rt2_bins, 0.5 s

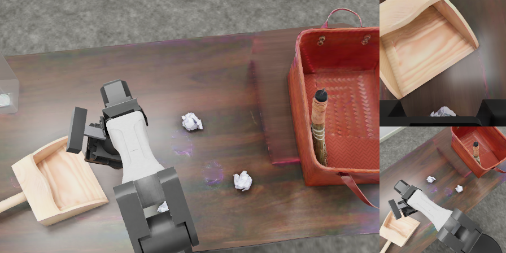R 323 17 55, 17 44 -88, 90 -44 -4, 35. Camera -55 8 1050, 36 -16 -92, -41 -91 0

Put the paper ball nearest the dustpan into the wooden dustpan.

0 126 177 130 125 129 175 144
